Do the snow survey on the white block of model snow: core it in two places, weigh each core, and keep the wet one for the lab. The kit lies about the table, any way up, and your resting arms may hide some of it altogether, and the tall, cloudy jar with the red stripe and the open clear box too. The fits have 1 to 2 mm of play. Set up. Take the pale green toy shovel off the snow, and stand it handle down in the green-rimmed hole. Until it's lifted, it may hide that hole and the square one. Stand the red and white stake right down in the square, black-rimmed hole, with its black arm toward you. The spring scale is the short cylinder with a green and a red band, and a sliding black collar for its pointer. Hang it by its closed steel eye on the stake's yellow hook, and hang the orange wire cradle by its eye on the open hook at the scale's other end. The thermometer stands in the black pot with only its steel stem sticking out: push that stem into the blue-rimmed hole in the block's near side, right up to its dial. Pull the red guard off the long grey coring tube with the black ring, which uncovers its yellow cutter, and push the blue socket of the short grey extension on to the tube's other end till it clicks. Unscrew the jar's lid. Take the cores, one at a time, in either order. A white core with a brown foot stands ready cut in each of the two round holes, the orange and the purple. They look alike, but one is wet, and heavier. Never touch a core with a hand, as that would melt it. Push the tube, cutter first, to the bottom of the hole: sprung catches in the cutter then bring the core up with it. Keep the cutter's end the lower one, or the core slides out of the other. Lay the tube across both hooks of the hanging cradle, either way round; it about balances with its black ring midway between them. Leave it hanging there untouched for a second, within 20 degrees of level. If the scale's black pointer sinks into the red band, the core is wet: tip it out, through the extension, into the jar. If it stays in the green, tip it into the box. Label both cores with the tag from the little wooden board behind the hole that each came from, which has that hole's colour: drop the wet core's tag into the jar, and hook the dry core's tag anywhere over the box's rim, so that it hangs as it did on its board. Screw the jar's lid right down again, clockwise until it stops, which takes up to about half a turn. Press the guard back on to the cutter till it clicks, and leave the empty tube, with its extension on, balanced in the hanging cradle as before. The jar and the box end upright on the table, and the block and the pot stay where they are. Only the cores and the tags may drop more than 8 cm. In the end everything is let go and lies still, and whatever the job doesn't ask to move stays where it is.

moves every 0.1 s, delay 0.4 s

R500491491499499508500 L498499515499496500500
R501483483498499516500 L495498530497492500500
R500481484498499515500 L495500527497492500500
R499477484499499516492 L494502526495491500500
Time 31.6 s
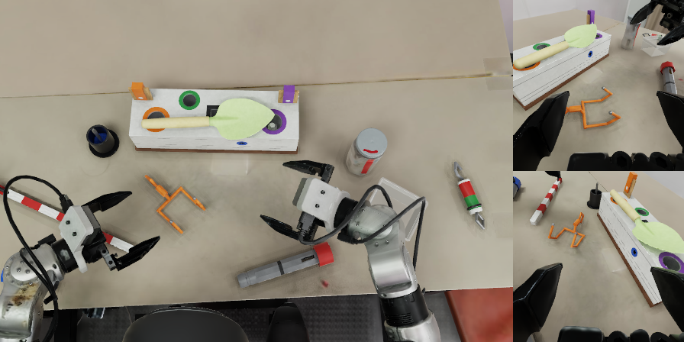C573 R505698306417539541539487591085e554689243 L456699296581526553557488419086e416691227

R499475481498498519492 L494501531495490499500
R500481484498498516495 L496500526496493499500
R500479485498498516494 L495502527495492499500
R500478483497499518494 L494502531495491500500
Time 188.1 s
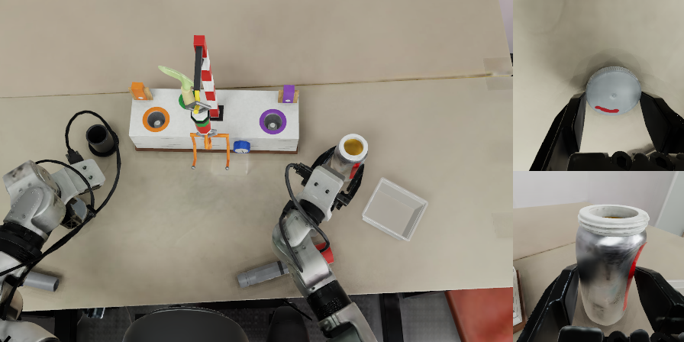C573 R539710324559512580581497441049e535700246 L416728303501600500556499417049e413670261

R489501500501497500490
R489499500501496500490
R490497501501496500490
R490497501501496500490
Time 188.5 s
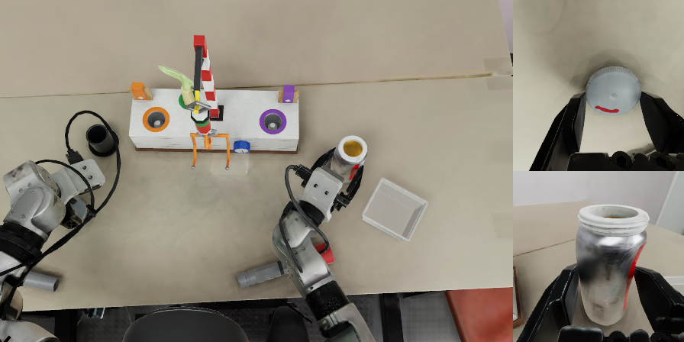C573 R539713324559511580581497441049e534700246 L416728303501600500556499417049e413670261

R490497501501497500490
R490498501501497500490
R490498501501497500490
R490498501501496500490
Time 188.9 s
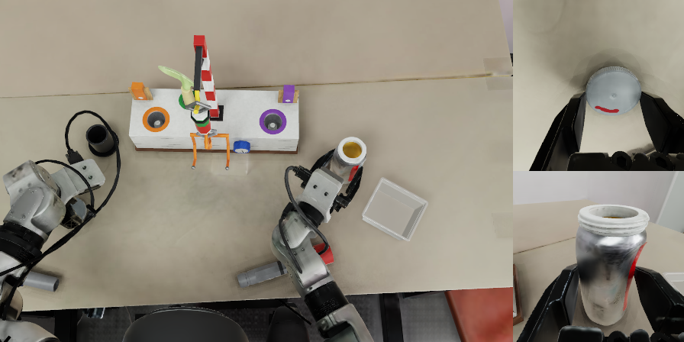C573 R539713324559512580581497441049e534700246 L416727303501600500556499417049e413670261

R490497501501496500490
R490497501501497500490
R490497501501497500490
R490498501501497500490
R490498501501497500490
R490498501501497500524 L500500500500500500518
R490498501501497500524 L500500500500500500518
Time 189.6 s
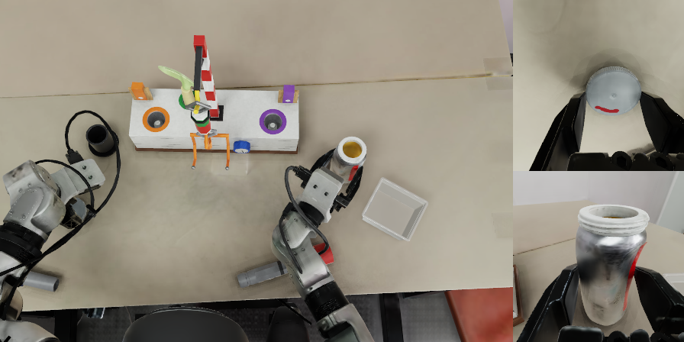C573 R539713324559511580581497441049e534700246 L416727303501600500556499417049e413670261

R490498501501497500521 L500500500500500500516
R491497501501497499500
R494497501
R497498501
R498499500
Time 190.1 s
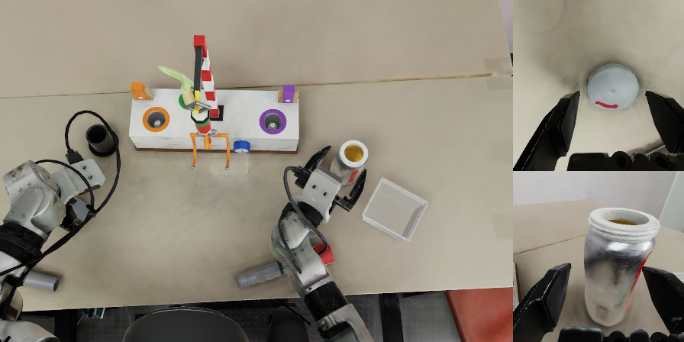C573 R538713324558512581581497442070e534700246 L416727303501600500556499417065e413670261

hold
hold
hold
hold
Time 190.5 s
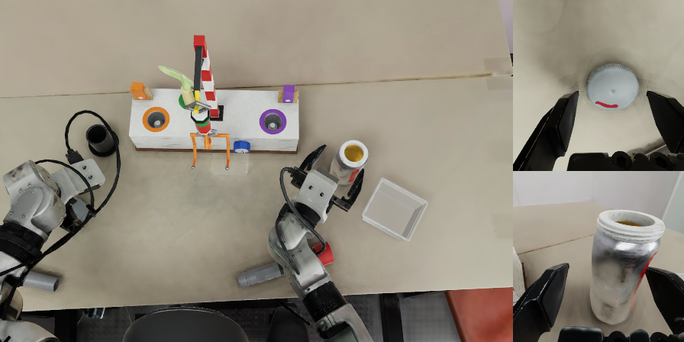C573 R537713324557511582582497443072e534701246 L416727303501600500556499417066e413669261

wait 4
R492499488 L500489500
R484498476 L500479500
R477495469 L500472499
R474493468 L501473498
R473487479501491499500 L500484498
R472482490501484498500 L500494498
R474479502501479497500 L499501497
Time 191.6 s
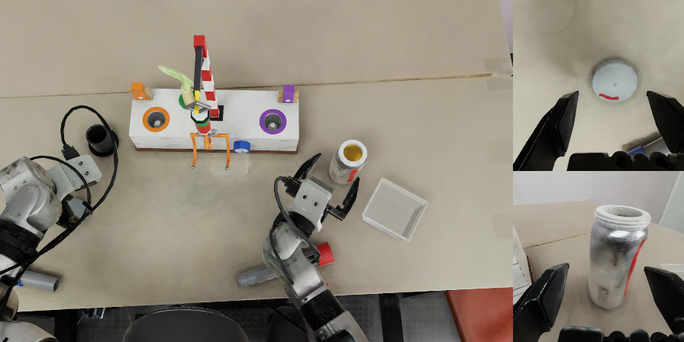C573 R532712317557511582582496443072e534701242 L416721304501600501556500417066e413667261

R475482506501477497500 L499501498e500493501
R478485507499477497495 Le500493501
R478484507499477497495 L500502497
R479485505499477496500 L501504497
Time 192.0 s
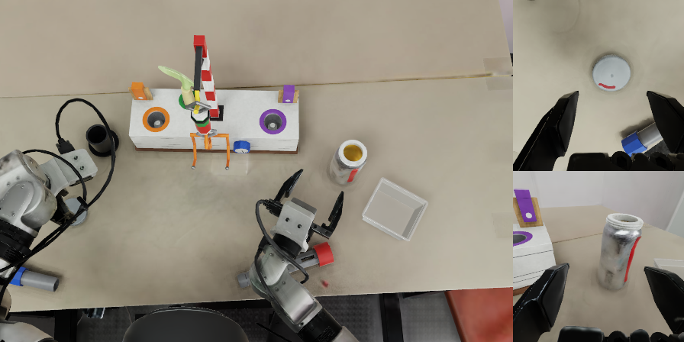C573 R524706313545507589589495455072e537701238 L416717304501600501556500417066e412664261

R481486504499477496500 L500502499
R483487503499477496500
R483487502499478496500
R485487501499478496495
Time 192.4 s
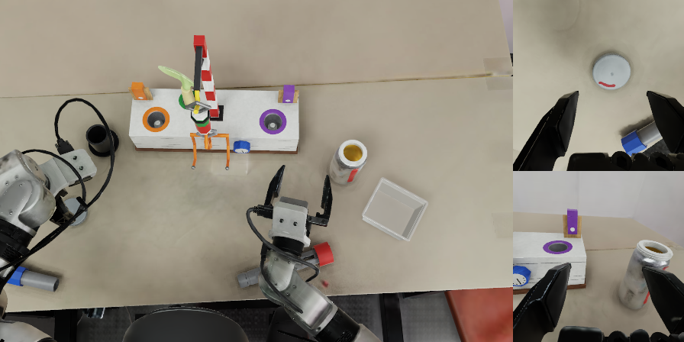C573 R518701315522505597597490478068e543698239 L416716303501600500556500417066e412662261

R486487500498478495495
R488487499498479495495
R488487498499479495500e515481501
R490489497498479495500 Le500494501
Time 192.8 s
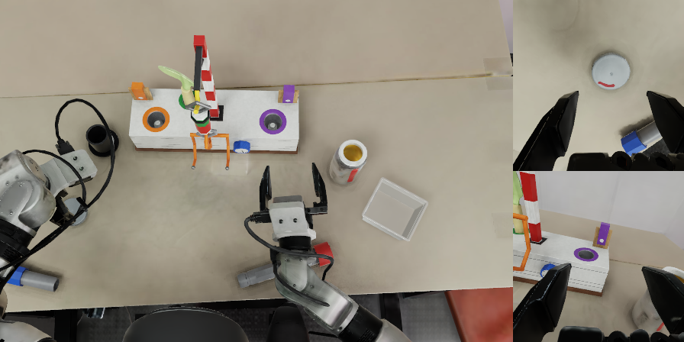C573 R512697316495505600598482506067e551692241 L416717303501600500556500417066e412662261

R491488496499479494500 Le500494501
R492489495498480493500 L500501497
R492488494499480493500 L498502497
R494490493498480492494 L498500498
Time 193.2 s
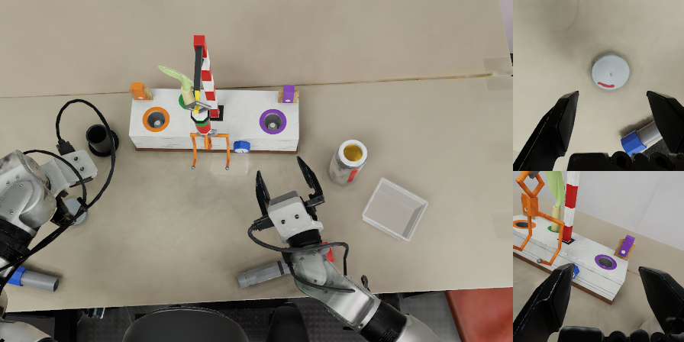C573 R507693315469510594591475533062e557685242 L416717303500600500556500417066e412662261

R495491493498480492494 L498500499
R497493493498481491495
R497493492498482491500
R499495491497483490500
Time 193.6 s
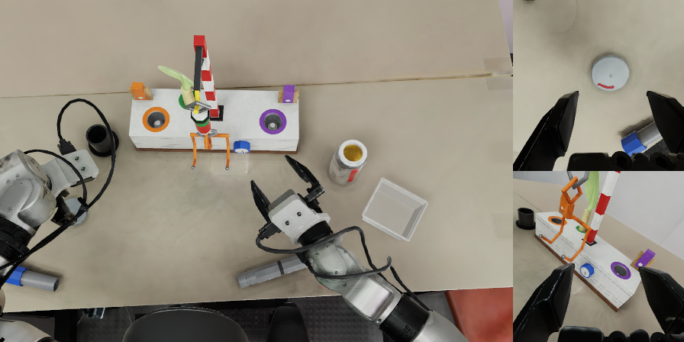C573 R503691312446517583576467556060e562677242 L417717303501600500556500417066e412661261

R499495490497483489500
R501497490497483488495
R501498489497484488495
R502500488496485487495
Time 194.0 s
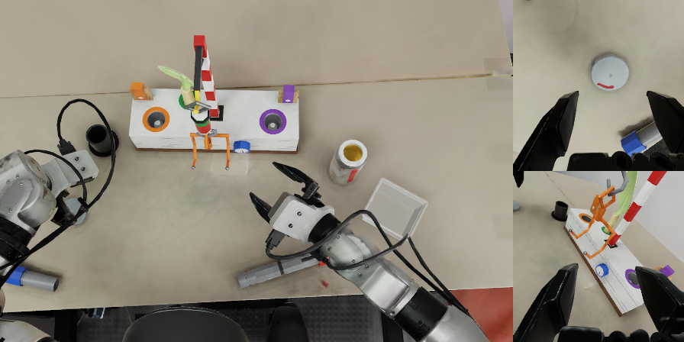C573 R500690307429529564552460576055e564669244 L416717303501600500556499417066e412661261

R503502487496485486500
R505505487495486484500
R506506487495487483500
R507508487494488482495
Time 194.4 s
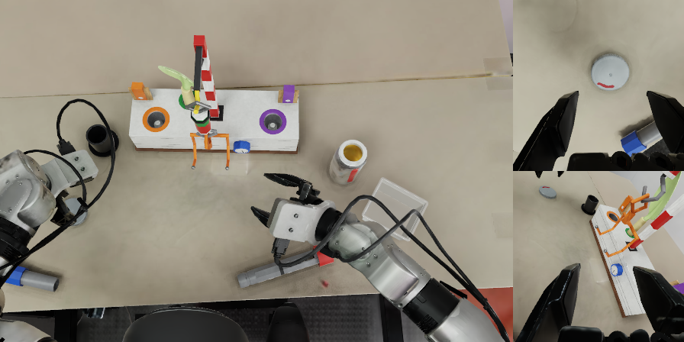C573 R499690302422542546527458586049e565663245 L416717303501600500556500417066e412661261

R507509486494489482495
R508512486494490482500
R508513485493491481500
R508514486492493480500
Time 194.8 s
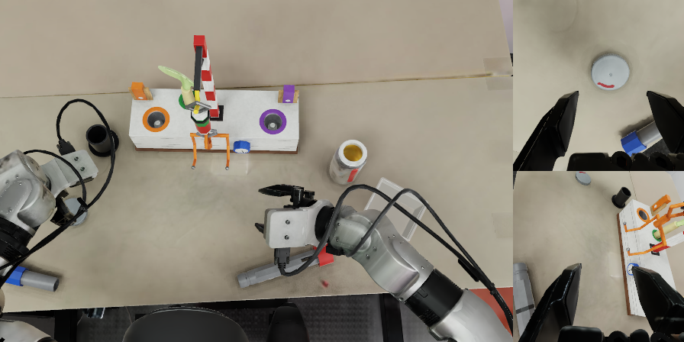C573 R499691296424558530505459591047e564660248 L416717303501600500556500417066e412661261

R509516486492494480500
R510519486491496479500
R511520487491498479500
R511520489491500479500
